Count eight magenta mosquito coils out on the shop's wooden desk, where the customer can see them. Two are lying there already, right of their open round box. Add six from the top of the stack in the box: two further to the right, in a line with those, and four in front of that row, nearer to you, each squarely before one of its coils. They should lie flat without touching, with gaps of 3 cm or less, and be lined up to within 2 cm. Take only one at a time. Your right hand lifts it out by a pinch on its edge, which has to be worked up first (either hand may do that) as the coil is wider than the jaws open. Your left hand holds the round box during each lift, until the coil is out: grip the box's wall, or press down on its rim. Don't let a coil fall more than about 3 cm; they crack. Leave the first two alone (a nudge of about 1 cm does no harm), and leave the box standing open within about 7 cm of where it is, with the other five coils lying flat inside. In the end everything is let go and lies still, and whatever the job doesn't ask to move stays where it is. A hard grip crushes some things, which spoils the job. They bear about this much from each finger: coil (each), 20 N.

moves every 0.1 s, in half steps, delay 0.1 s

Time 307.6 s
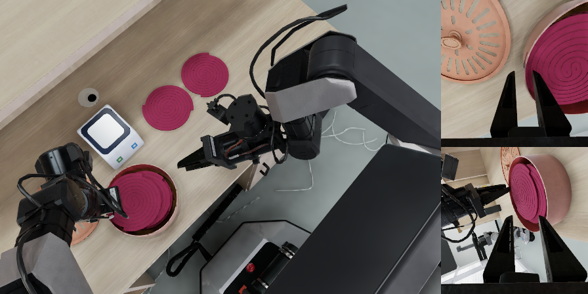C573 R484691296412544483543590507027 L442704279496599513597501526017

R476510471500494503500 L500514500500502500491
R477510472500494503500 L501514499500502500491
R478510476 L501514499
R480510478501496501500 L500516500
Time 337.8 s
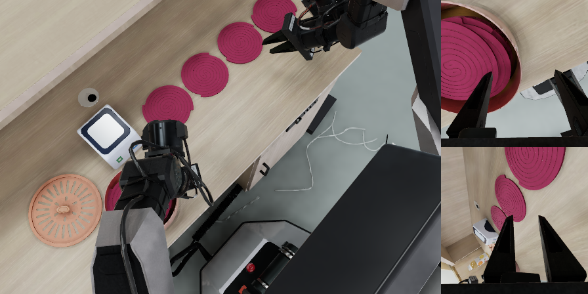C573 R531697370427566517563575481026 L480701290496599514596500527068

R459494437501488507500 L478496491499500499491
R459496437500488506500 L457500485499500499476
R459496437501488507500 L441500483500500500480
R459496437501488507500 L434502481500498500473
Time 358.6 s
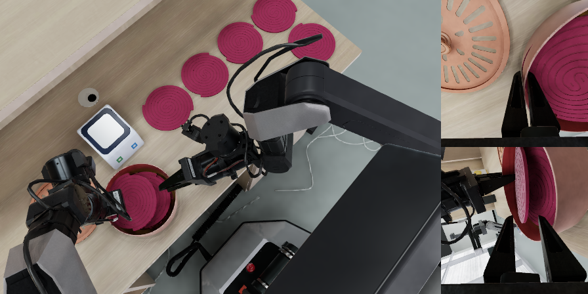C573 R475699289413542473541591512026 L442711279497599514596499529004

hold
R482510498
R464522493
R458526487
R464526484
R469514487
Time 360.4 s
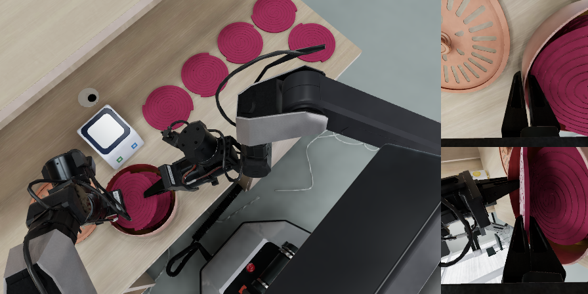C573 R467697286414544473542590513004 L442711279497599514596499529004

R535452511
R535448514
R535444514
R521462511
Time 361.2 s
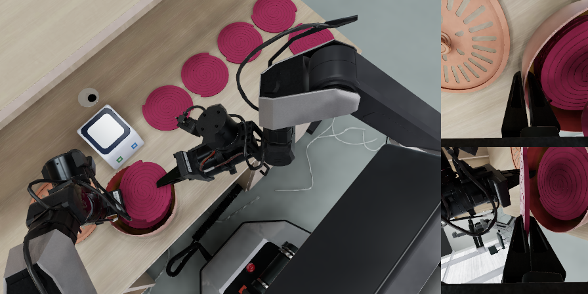C573 R474688288414543473541590513004 L442711279497599514596499529004

hold
hold
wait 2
R518496519500504500500
R535494538500506497500
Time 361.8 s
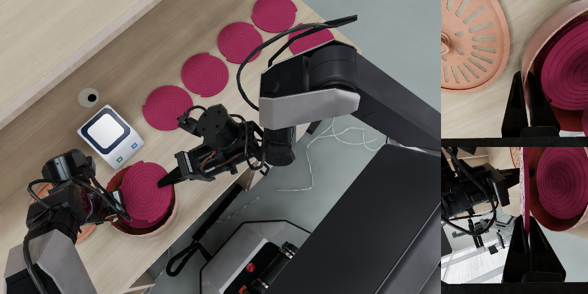C573 R476688290414544473542590512004 L442711279497599514596499529004

R543496553502510493500
R546492556502512493500
R547492555502512493500
R547494555500512492500
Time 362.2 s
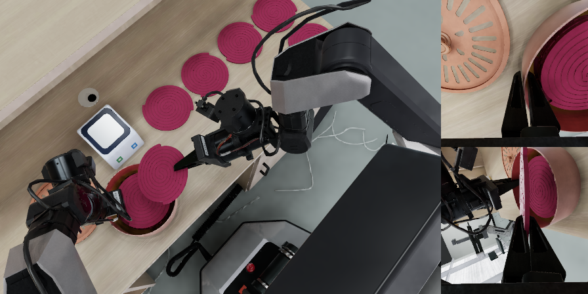C573 R486688300415549480548587509004 L442711279497599514596499529004

R547496555500514492500
R548496556502514490500
R548500556501516489500
R546498556501516489500
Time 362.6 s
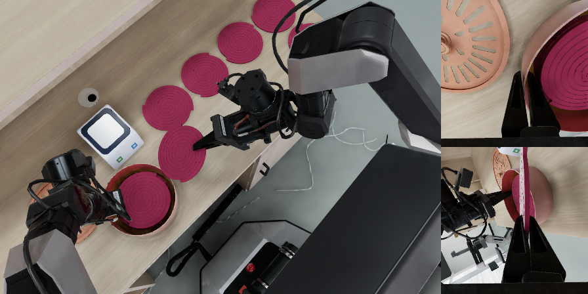C573 R494688310417554488553584506004 L442711279497599514596499529004

R547500555501516489500 L500502497500500500514
R547500555501516489500 L500502497500500500509
R550502555501516489500 L501480499500500500505
R549502553502516490500 L497448506
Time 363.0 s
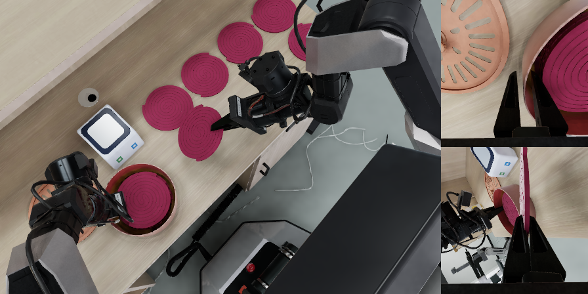C573 R503689320420560496560580500004 L443713278497599511596500529013

R549504553502516490500 L497432511
R549506553501516489500 L498432513507500502500
R550506555501514489500 L505452512
R548504556502514490500 L511468512
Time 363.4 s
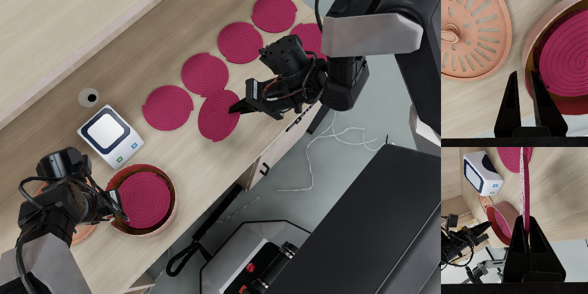C573 R514690332426567506567574493004 L442703278496599512595500530013

R548504556500514492500 L521478514503500500505
R549506553500512492500 L529484514501502499505
R549506553500510494500 L543486520504502499507
R547506555502508496500 L551488524504500499505
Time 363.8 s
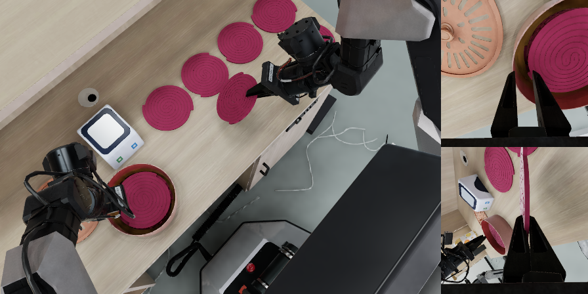C573 R522691341429570510569571489004 L447702280496599512595500531019

R548506559500506497500 L558490522503502500506
R547506557 L557488524
R548508559 L556490522
R548510559 L556492522
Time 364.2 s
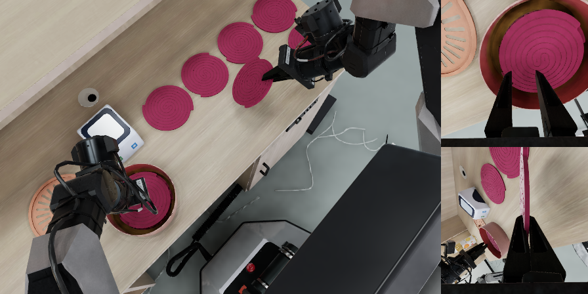C573 R531692351430570511570571489004 L457702283496599512595501531024

R548512559 L553492522
R547514557 L550492522
R543526550 L547490522
R538536541 L547490519
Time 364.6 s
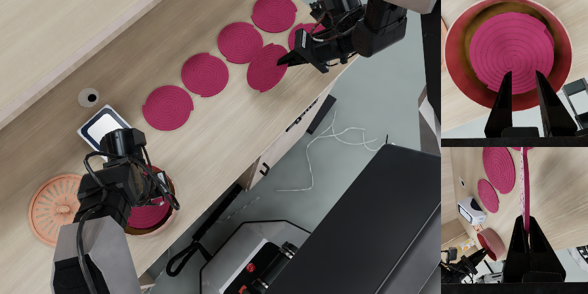C573 R540694362430570512570571489004 L467702286495599512595501531024

R527542527 L544492519
R519542518 L543492518
R515534508499500499509 L539492516
R518524502500500500509 L539490516
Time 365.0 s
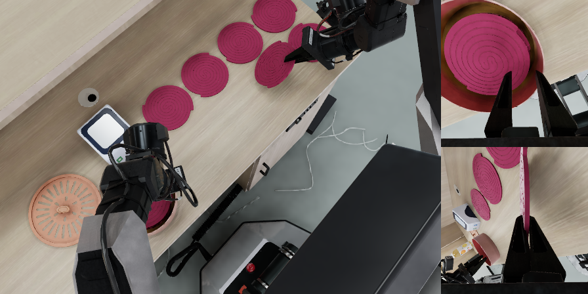C573 R545701365430571512570571489009 L475702289496599512595501530024

R520524498500500500515 L532494514
R523532495499502499510 L525498512
R522538491496502498510 L517502509
R522540491496500498506 L511502509
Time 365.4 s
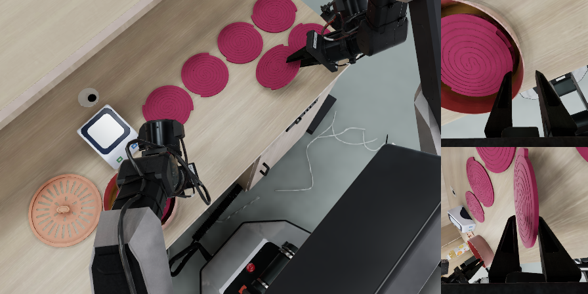C573 R548705365430571513570571489023 L479704290496599512595501530024

R517542492 L507504507
R517542495 L505504506
R515542492 L503504506
R513538494 L503504503
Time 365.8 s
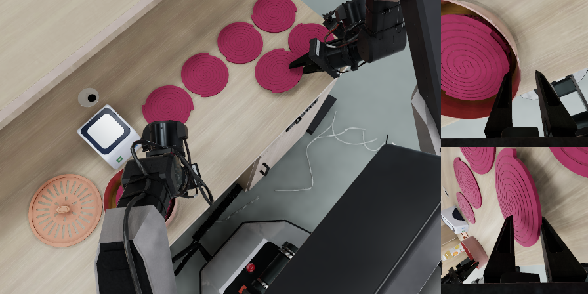C573 R551712365430571512570571490026 L480706290496599512595501530024

R519524491 L501504504
R527512491 L501504504
R524490494 L501504504
R517472492 L501502504
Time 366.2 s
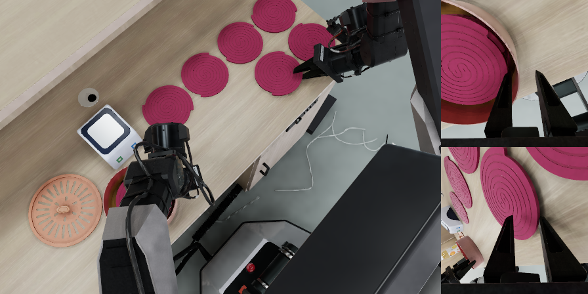C573 R555714363431571511570570489026 L480709290496599512595501530024

R506462492 L501502504
R500460494 L500502506
R496466493 L498502504
R496470493 L498502504
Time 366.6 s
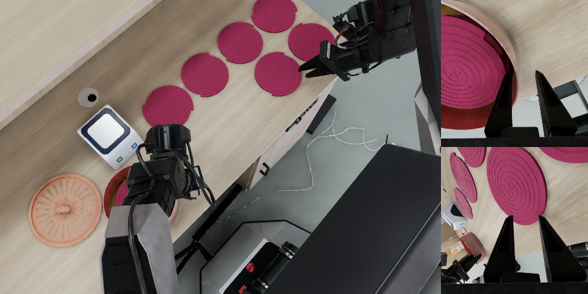C573 R555707362431571512570570489026 L481711290496599512595501530024

R497480494 L498498504
R497486494 L498496504
R496488493 L498494504
R495486491 L498494504
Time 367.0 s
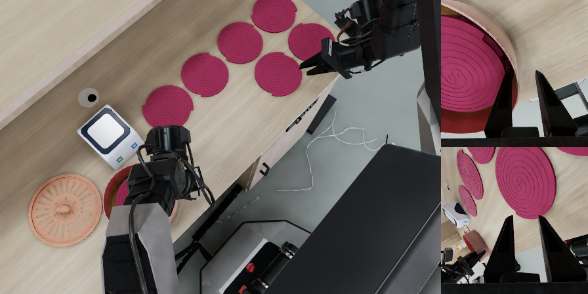C573 R555704361430571512570571489026 L480711290496599512595501530024

R496490496 L498494504
R496490496 L500492506
R495490494 L500492506
R493490493 L500492506
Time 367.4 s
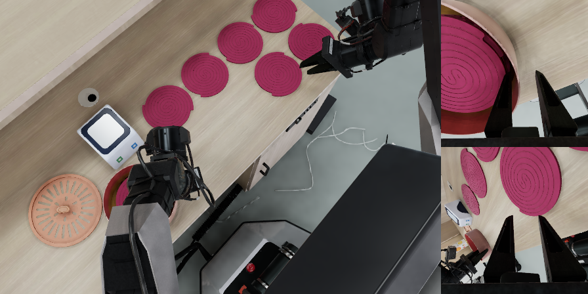C573 R554702361430571512570571489026 L480712290496599512595501530024

R495494494 L498492504
R499498496 L500494503
L500494503
hold
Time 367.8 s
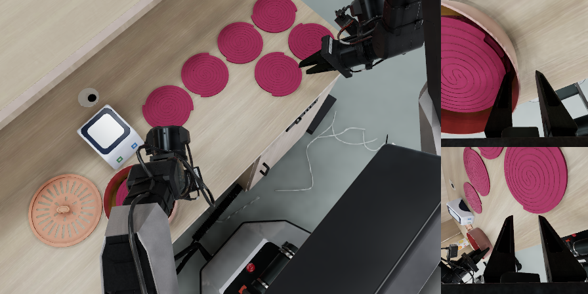C573 R554701360430570512569571489026 L480711291495599512595501530024

hold
hold
hold
hold
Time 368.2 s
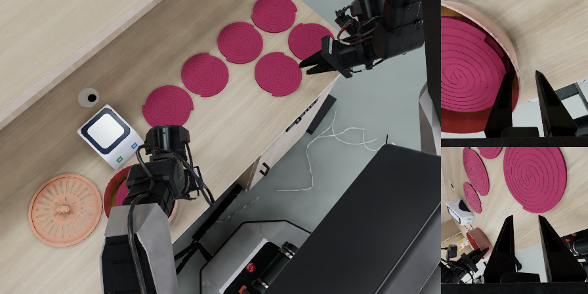C573 R554701360430571512570571489026 L480711291495599513595501530024

hold
R497500497 L500500500500498500521
R495500494 L500500500500498500521
R480498484 L500500500500500500531
R469496475 L500500500500500500522
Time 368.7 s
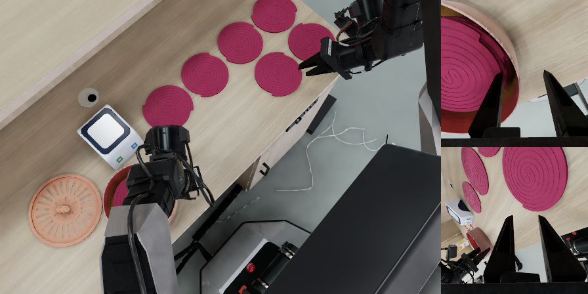C573 R553701359431571512570570487026 L480711291495599513595501530055

R458494463 L500500500500500500517
R455492460500496503500 L500500500500500500507
R452492457500492506500
R454494455501492504500
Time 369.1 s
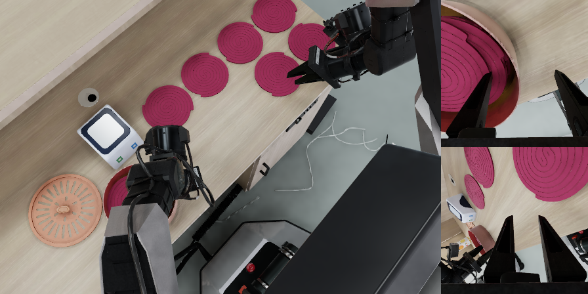C573 R543700351429570511569572489026 L480711291495599513595501530071

R454496455501492504500 L500474500
R453496454500492506500 L500448500
R454498455500492506500 L496442504501500499492
R455498454498490504500 L496454504503500500492
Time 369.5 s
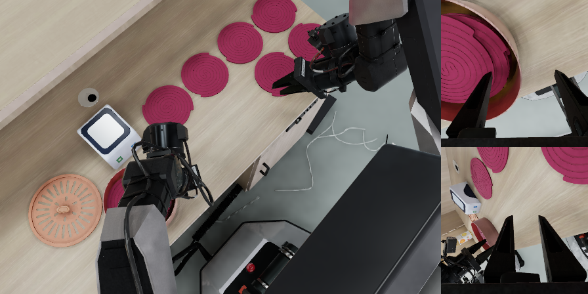C573 R534698342426567508567574492026 L479703291496599514595500530066

R455498454498490504500 L485478495500500500488
R454498455498490507500 L478490491499500499491
R455500454498490507500 L455498484497502500476
R457502456500490506500 L436502477499502501480
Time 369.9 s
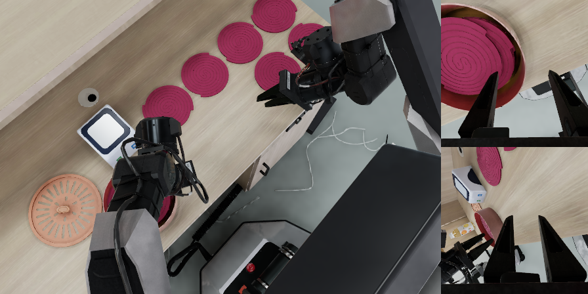C573 R526697335423564504564577495026 L475701290496599513596500529046

R455500454500490506500 L426502478500500500474
R455500454498490507500 L427502477500500500483
R454500455498488507500 L432502479500500500488
R452502457501490507500 L434502479
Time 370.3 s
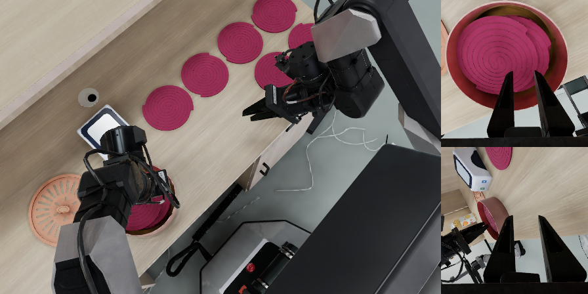C573 R518697326421561498561579498026 L462701286496599513596501527019

R451500458501490507500 L437502482500500500500
R453500454500488508500 L440502482
R452498457500490508500 L444502483500500500500
R452500457500490508500 L447500483
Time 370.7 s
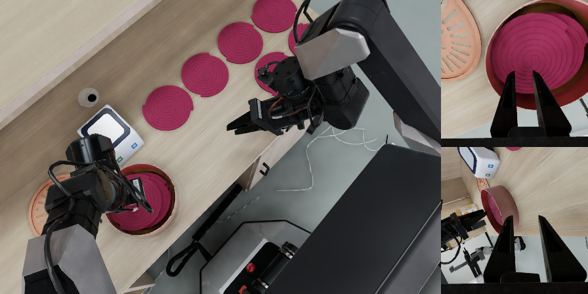C573 R509696318418557493557582502026 L450702282496599513597501526017

R451500458500490508500 L452502487
R451500458501490507500 L458504487
R454500458500490506500 L471510492
R454500458498490507500 L482516492
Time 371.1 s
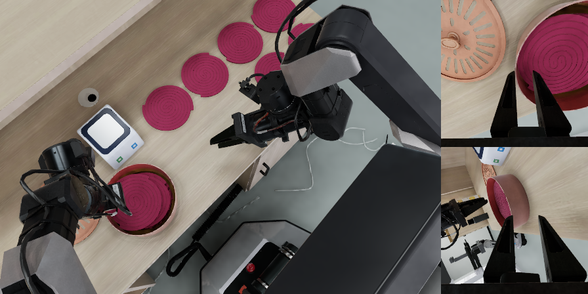C573 R499695310416553488552585506026 L442701281495599514596501527017

R456500461500492506500 L493522495
R458502463500492506500 L499524496
R459500461500492506500 L500524497499502499491
R460502466500494506500 L500524497499502499491
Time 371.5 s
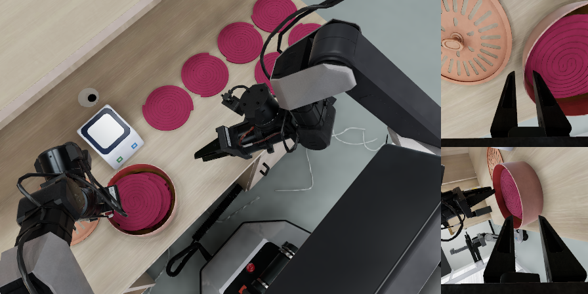C573 R492695303415549483549587508026 L441705280495599513597501526012

R463502466500494506500 L499522496
R465504470501494504500 L499522496
R467506470500494503500 L500520497
R467504473 L500520497
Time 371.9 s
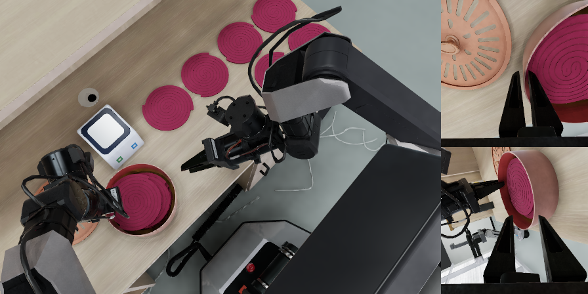C573 R485695297414547480546588510026 L441708280496599513597501526007

R469506475500496503500 L500520497
R471506475500496506500 L499518496
R474510478 L499520496
R477514481500496500500 L499520496
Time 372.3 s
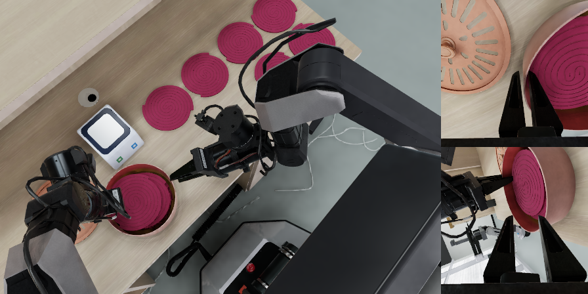C573 R480696292413545479544589510026 L441710280496599514597501526007

R484508488 L499514496
R486506491 L500510494
R486508491 L500510494
R486510491500498503500 L500510494
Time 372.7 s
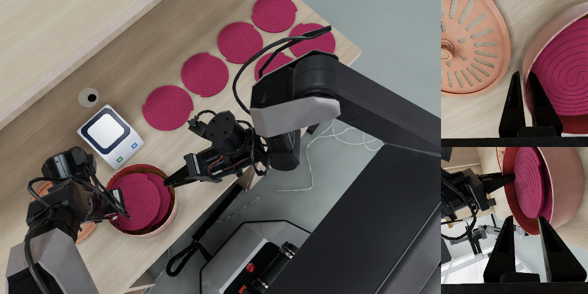C573 R477697290414545477544589511026 L441711280496599514597501526007

R489512494 L500508494
R489514494 L500508494
R492508494 L500508494
R493508495 L500508494499500499493
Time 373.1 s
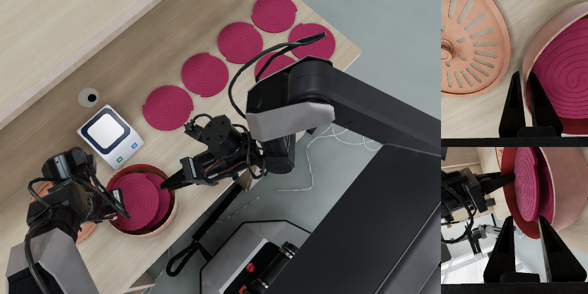C573 R475699289414544477543590511026 L441712280496599514597500526007

R492510497 L500506497499500499493
R493508498 L499504499
R496506498 L500504500
L499504499
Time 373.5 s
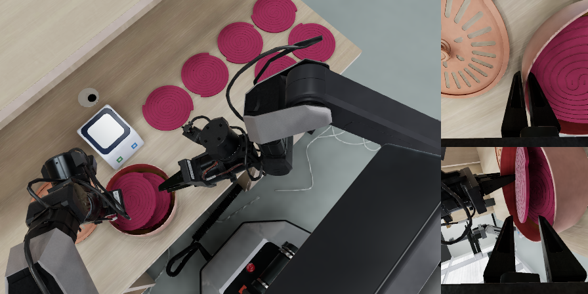C573 R474700288413544477543590511026 L442712280498599514597499525004

L499504499
L500504500
L500504500
L499504499
L500504497
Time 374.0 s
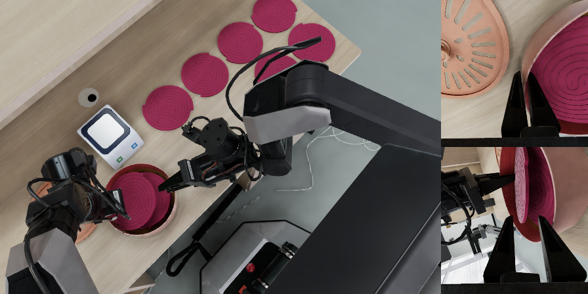C573 R474700288413544477543590511026 L442712280498599514597499525004

L500504497
L500504497
R483508499 L500504497
R465518497 L500504497
R459522491 L500504497
R462524488 L500504497
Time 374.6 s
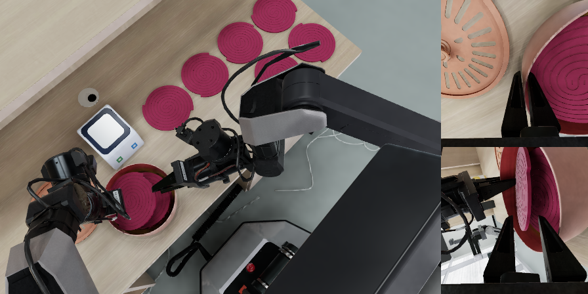C573 R469702288413544477542590511026 L442712280498599514597499525004

R468516489 L500504497
R473508492 L500504497
R478494493500498500490
R482486495500498500490
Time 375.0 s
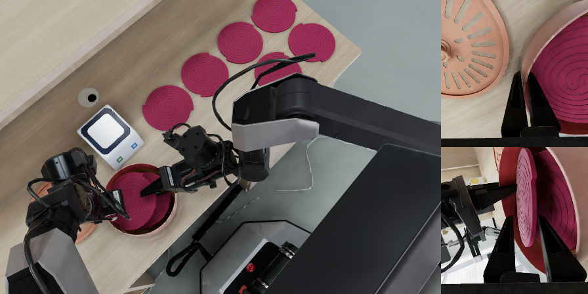C573 R463704286414545476543589511023 L442712280498599514597499525004

R489484497500500503484
R494484500500500503488 L500504497
R497486500 L500504497
R496486501 L500504497
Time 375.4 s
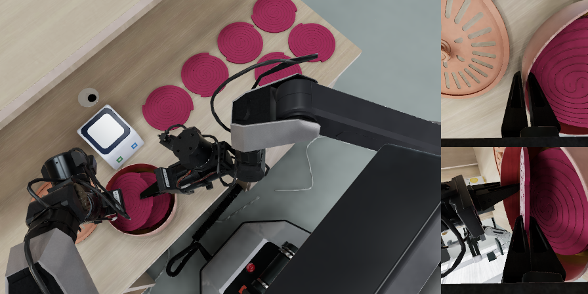C573 R463704285414545476544589511004 L442712280498599514597499525004

R504478504
R514472506 L500504497
R522460509
R526452511 L500504497
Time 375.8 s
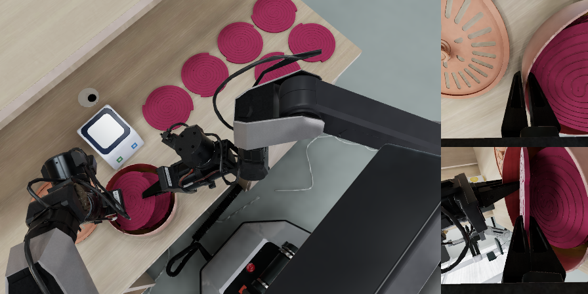C573 R465700286414545476544589511004 L442712280498599514597499525004

R531450513
R533448513
R531446513 L500504497
R531444513 L500504497
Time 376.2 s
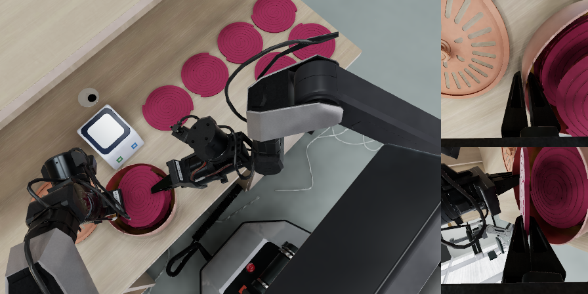C573 R471693287414546476544589511004 L442712280498599514597499525004

R517460509 L500504497
R505478506 L500504497
R503492503
R504498502
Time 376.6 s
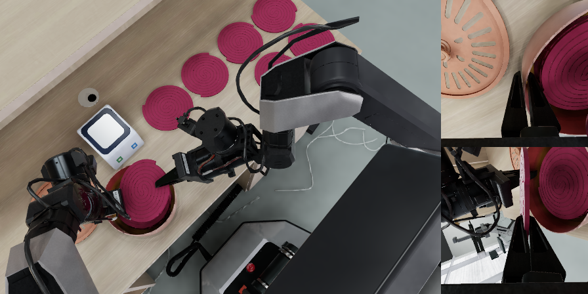C573 R473688288414545476543590511004 L442712280498599514597499525004

hold
L500504497
L500504497
hold
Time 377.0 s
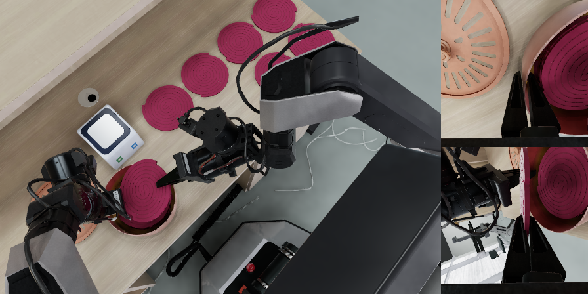C573 R474688288414545476543589511004 L442712280498599514597499525004

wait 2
R515496519501502499500
R532496538502502496500
R543496553502504490500 L500504497
R543494556503506489500
